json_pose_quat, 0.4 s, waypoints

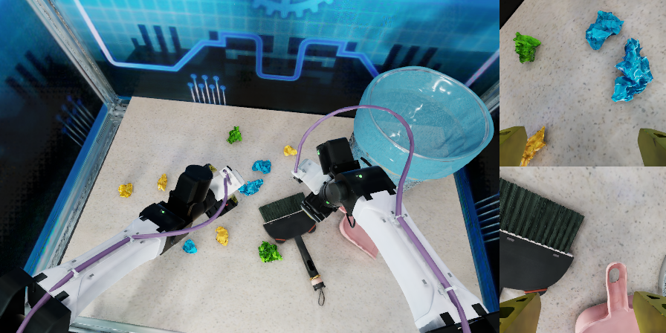R 436 -152 109, 26 4 -96, 77 -61 19, 62. L 447 113 91, 68 -26 -68, -63 -68 -37, 75. Camera 174 -8 763, 45 7 -89, 13 -99 -1
{"right": {"position": [0.436, -0.152, 0.109], "rotation": [0.043, 0.888, 0.440, 0.128], "gripper": 0.062}, "left": {"position": [0.447, 0.113, 0.091], "rotation": [0.035, -0.827, 0.398, -0.397], "gripper": 0.075}}

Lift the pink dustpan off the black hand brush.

{"right": {"position": [0.434, -0.171, 0.105], "rotation": [0.082, 0.865, 0.494, 0.026], "gripper": 0.058}, "left": {"position": [0.455, 0.088, 0.089], "rotation": [0.068, -0.805, 0.472, -0.352], "gripper": 0.074}}
